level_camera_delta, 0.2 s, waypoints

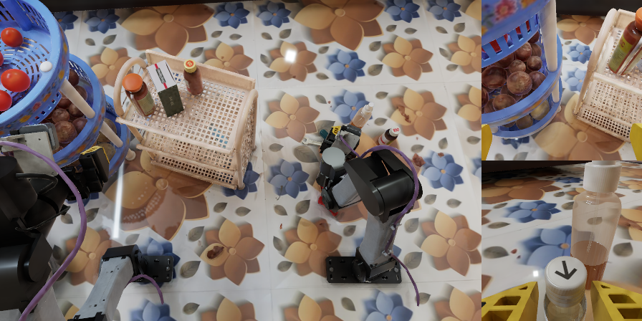R 312 929 415, 42 19 89, 90 -1 -43, 33. L -309 562 207, -9 56 83, 99 -2 13, 93. Camera 987, 0 94 33, 100 0 0

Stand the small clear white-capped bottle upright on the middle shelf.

R500500500500500500489 L500499500500501499500
